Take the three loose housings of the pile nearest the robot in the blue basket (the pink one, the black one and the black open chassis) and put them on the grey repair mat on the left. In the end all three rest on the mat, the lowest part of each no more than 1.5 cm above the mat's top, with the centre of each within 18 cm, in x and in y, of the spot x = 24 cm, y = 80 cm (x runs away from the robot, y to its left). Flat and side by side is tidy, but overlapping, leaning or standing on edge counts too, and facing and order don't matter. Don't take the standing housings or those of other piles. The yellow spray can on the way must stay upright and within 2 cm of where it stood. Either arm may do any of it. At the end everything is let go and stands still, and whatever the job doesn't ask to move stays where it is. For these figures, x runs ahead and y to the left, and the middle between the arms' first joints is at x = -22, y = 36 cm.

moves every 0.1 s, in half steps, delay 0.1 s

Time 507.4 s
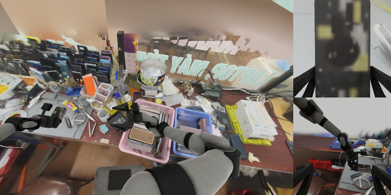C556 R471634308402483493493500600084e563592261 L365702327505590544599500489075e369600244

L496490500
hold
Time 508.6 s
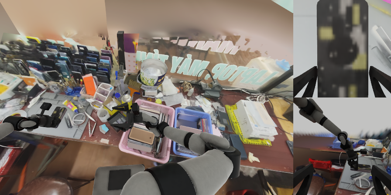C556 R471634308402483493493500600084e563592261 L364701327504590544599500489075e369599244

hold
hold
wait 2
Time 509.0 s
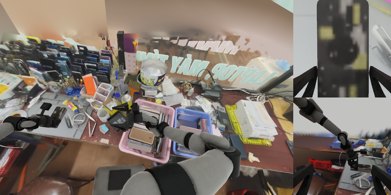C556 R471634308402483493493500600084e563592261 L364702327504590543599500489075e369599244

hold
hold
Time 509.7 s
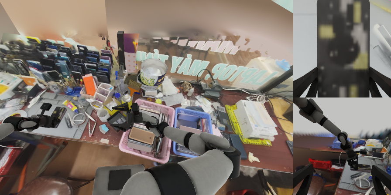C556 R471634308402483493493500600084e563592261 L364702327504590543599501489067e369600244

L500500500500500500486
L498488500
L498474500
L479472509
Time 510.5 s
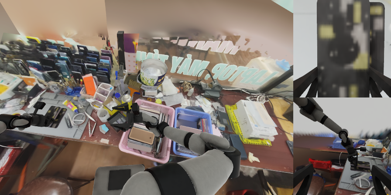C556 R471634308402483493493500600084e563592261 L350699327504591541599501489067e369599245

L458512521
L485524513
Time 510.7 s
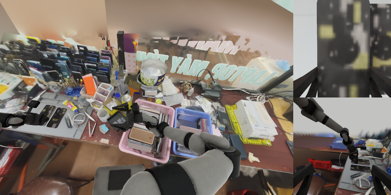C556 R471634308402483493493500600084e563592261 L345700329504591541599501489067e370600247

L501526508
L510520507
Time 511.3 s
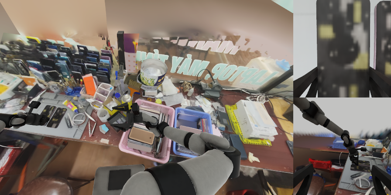C556 R471634308402483493493500600084e563592261 L345704329504591542599500489067e372604249

L504504502500500500509
L506504502500500500507
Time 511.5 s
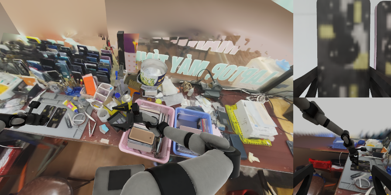C556 R471634308402483493493500600084e563592261 L344704330504591542599501490075e372604249

L510502503
L510504503
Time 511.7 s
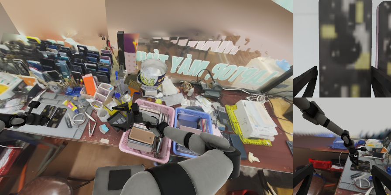C556 R471634308402483493493500600084e563592261 L344704330504591542599501490075e372604249

L506502502
L506492502
L508484503
L502482502
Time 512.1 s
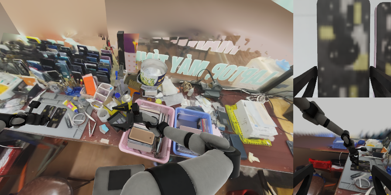C556 R471634308402483493493500600084e563592261 L347703331505591542599499489075e372604249

L492490497
L486490497
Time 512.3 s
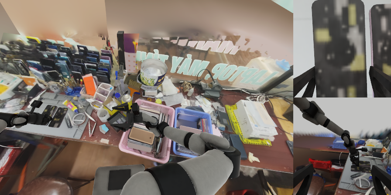C556 R471634308402483493493500600084e563592261 L347703330506591542599499489075e372604249

L490492499
L490492499
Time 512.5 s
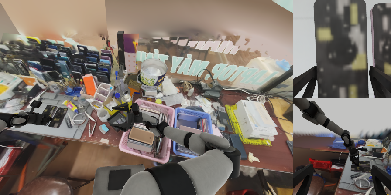C556 R471634308402483493493500600084e563592261 L347703330505591542599499489075e372603249

L490492499
L492494499
L496496498
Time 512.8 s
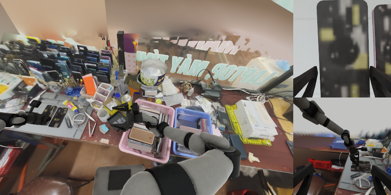C556 R471634308402483493493500600084e563592261 L346702330505591542599500489075e372603249

hold
hold
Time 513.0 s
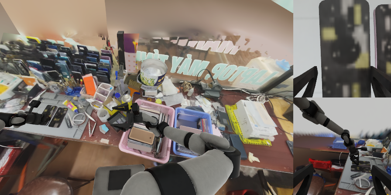C556 R471634308402483493493500600084e563592261 L346702330505591542599500489075e372603249

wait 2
L500496502
L500492502
L500494500
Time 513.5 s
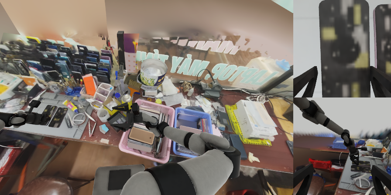C556 R471634308402483493493500600084e563592261 L346702330505591542599500489075e371602249

hold
hold
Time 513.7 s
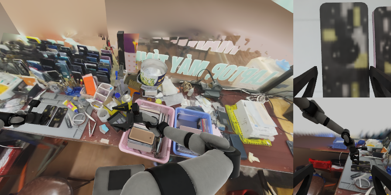C556 R471634308402483493493500600084e563592261 L346701330505591542599500489075e371602248

hold
hold
L500502500500500500477
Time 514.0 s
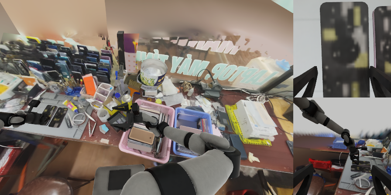C556 R471634308402483493493500600084e563592261 L346701330505591542599500489075e371602248

L500502500500500500477
L500500500500500500487
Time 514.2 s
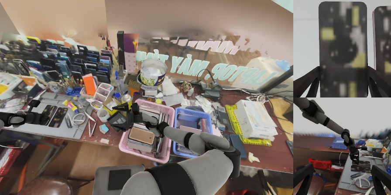C556 R471634308402483493493500600084e563592261 L346701330505591542599500489066e371602248

L500500500500500500487
L500500500500500500487
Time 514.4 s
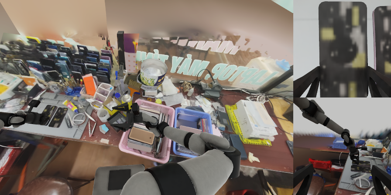C556 R471634308402483493493500600084e563592261 L346701330505591542599500489066e371602248

L498488500
L498474500
L474472506
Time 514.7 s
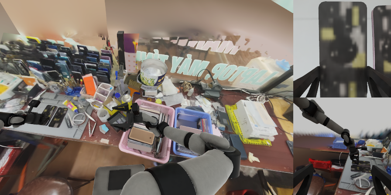C556 R471634308402483493493500600084e563592261 L346700330505591541599499489066e371601248

L447474516
L427486515
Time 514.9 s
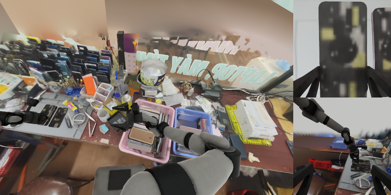C556 R471634308402483493493500600084e563592261 L341698330504591541599500489066e371601249

L426494519502500498490
L446510520
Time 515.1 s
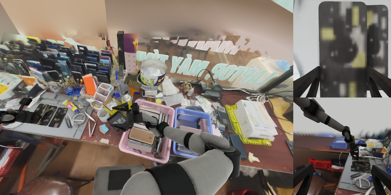C556 R471634308402483493493500600084e563592261 L331697331503591541600501490066e374602253

L466518522
L495520514
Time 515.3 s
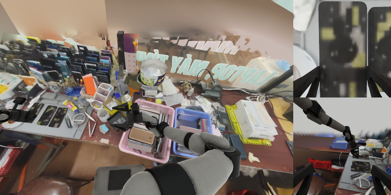C556 R471634308402483493493500600084e563592261 L324697333502591542600502490066e377605258

L518532505498504494490
L514540497
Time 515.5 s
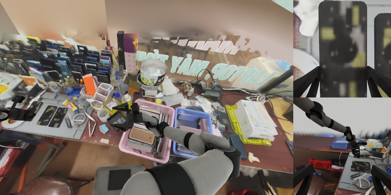C556 R471634308402483493493500600084e563592261 L325699334504590542599501489066e380609260

L510532497
L514526499
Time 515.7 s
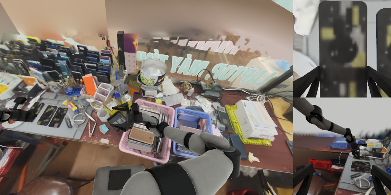C556 R471634308402483493493500600084e563592261 L324701334503590543599501490066e381613260

L514516499
L516518495
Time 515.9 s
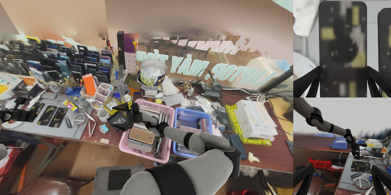C556 R471634308402483493493500600084e563592261 L324701334503590543599502489066e381614260

L512516495498500496514
L508514495498500498510
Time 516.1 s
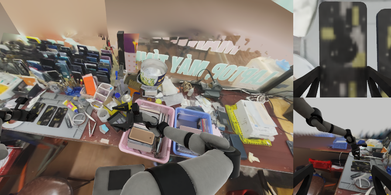C556 R471634308402483493493500600084e563592261 L325701335504590543599501489068e382615260

L513516493498500496507
L506506496
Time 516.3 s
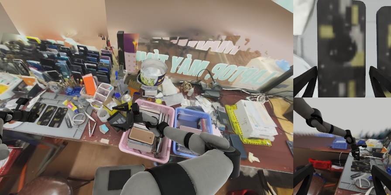C556 R471634308402483493493500600084e563592261 L326703334505590542599500489075e382616260

hold
hold
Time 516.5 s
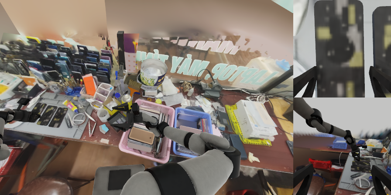C556 R471634308402483493493500600084e563592261 L327703334505590543599499489075e382616260

hold
hold
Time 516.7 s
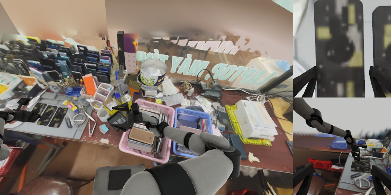C556 R471634308402483493493500600084e563592261 L327704334506590542599499489075e382616260

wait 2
L500494500
L500488500
L496476498
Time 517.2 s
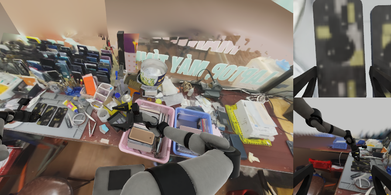C556 R471634308402483493493500600084e563592261 L329704334507590542599498488075e381614259

L490466499
L482444501
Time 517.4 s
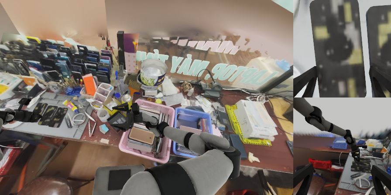C556 R471634308402483493493500600084e563592261 L330702333508591541599497487075e379611258

L482428505
L498408498
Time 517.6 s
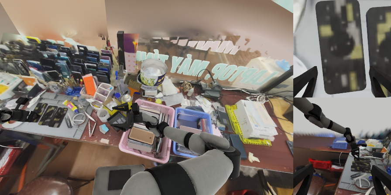C556 R471634308402483493493500600084e563592261 L329697333508591541599497488075e375606255

L511400483
L517406465
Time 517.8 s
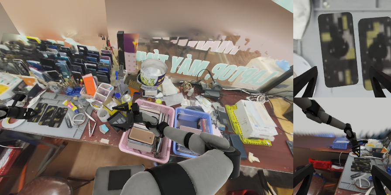C556 R471634308402483493493500600084e563592261 L333687333509590542599497487075e371598249

L517414459500496506500
L518436467
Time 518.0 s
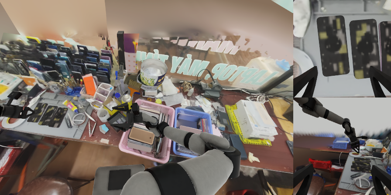C556 R471634308402483493493500600084e563592261 L335678329507590542599498488075e367591243

L516452475
L507476484
